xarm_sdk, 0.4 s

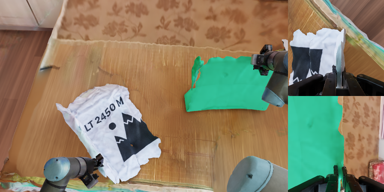R 856 -434 396, 66 0 -75, 75 0 66, 9. L 390 243 168, 29 -28 -92, -63 67 -40, 10. Camera 130 26 1257, 50 4 -86, 8 -100 0
right.set_servo_cartesian([855.7, -433.9, 396.3, 138.9, 0.1, 90.0])
right.set_gripper_position(88)
left.set_servo_cartesian([390.1, 243.1, 168.4, -156.4, 0.9, -136.3])
left.set_gripper_position(93)

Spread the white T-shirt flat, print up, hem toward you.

right.set_servo_cartesian([829.2, -433.9, 401.3, 138.9, 0.1, 90.0])
right.set_gripper_position(2)
left.set_servo_cartesian([387.1, 259.6, 163.0, -156.0, 0.5, -138.4])
left.set_gripper_position(0)
